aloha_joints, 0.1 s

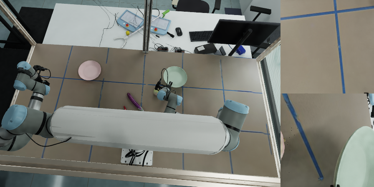R joints 28 -63 97 -89 64 6, 558 -259 99, 63 -32 -71, 63 -32 71, 6. L joints -90 -79 -102 -86 -135 7, 410 833 235, -3 2 -100, -11 -99 -2, 88. Camera -165 -14 1645, 37 2 -93, 7 -100 1
[-1.568, -1.387, -1.776, -1.502, -2.361, 0.125, 1.00, 0.485, -1.096, 1.701, -1.560, 1.119, 0.112, 0.07]

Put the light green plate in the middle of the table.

[-1.568, -1.387, -1.776, -1.502, -2.361, 0.125, 1.00, 0.401, -1.018, 1.696, -1.433, 1.063, -0.123, 0.00]
